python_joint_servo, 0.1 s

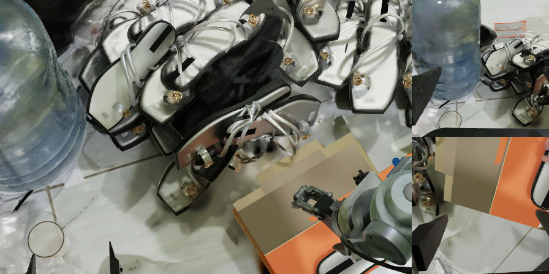R joints -50 28 -33 131 140 34 57, 235 -152 207, 18 17 -97, -85 -46 -24, 93. L joints 128 -77 -35 -133 -10 -6 4, 292 202 364, 94 -16 -29, -16 -99 2, 101. Camera 114 73 1185, 31 -11 -94, -32 -95 0
right.servo_j([-0.873, 0.489, -0.569, 2.278, 2.435, 0.602, 1.001])
right.gripper.move(0.093)
left.servo_j([2.240, -1.346, -0.607, -2.325, -0.172, -0.113, 0.064])
left.gripper.move(0.101)

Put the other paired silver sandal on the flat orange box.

right.servo_j([-0.813, 0.609, -0.550, 2.274, 2.330, 0.641, 1.100])
right.gripper.move(0.098)
